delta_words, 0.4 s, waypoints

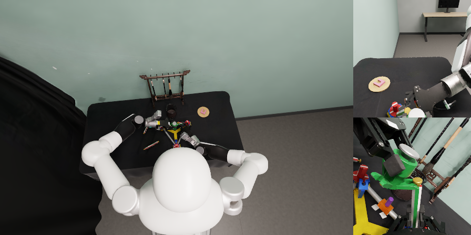R 16 1168 512, -53 10 84, 70 -51 50, 14. L -42 1099 479, 92 38 9, 10 0 -99, 34. Camera 1267, -2 90 44, 100 2 0

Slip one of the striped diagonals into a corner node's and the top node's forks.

R left 3 down 2 near 3 tipnear 1 tipright 1 close 14 L right 0 tipaway 0 close 34
